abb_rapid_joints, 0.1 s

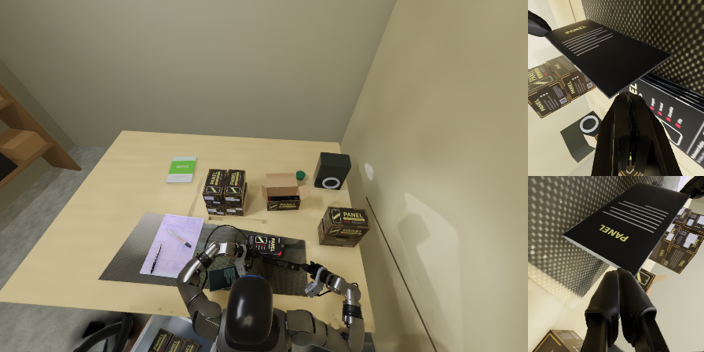R joints 10 -61 -32 -10 -35 -67 31, 222 -196 91, 51 63 -58, 18 59 79, 0. L joints -61 51 -44 0 33 -48 -36, 265 -9 88, 10 -78 -62, 17 63 -76, 0. Camera -72 -17 1042, 64 0 -77, 2 -100 2
T_ROB_R: MoveAbsJ [10.3,-61.1,-32.4,-9.6,-34.7,-66.9,30.9], vmax, fine, tool0;
T_ROB_R: g_MoveTo 0.0;
T_ROB_L: MoveAbsJ [-60.7,51.4,-44.4,0.3,33.2,-48.3,-36.4], vmax, fine, tool0;
T_ROB_L: g_MoveTo 0.0;

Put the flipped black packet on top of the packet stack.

T_ROB_R: MoveAbsJ [5.9,-52.1,-37.5,-14.5,-47.5,-75.5,25.6], vmax, fine, tool0;
T_ROB_L: MoveAbsJ [-58.4,51.4,-40.1,-2.5,46.4,-54.2,-25.5], vmax, fine, tool0;
